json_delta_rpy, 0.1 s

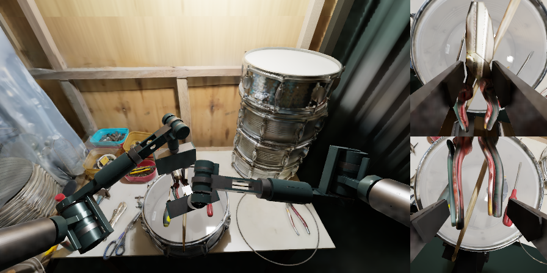R 453 59 237, 47 18 -87, 37 -93 1, 80. L 573 109 236, 0 0 -100, 39 -92 0, 34. Base. Camera 106 0 834, 78 0 -63, -1 -100 0

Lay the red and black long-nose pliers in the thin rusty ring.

{"right": {"position": {"x": 0.8, "y": 2.2, "z": 0.0}, "rotation": {"roll": 0.0, "pitch": 0.0, "yaw": 0.1}, "grip": 0.50}, "left": {"position": {"x": 0.5, "y": -0.4, "z": 0.4}, "rotation": {"roll": 0.0, "pitch": -0.1, "yaw": 0.4}, "grip": 0.00}}
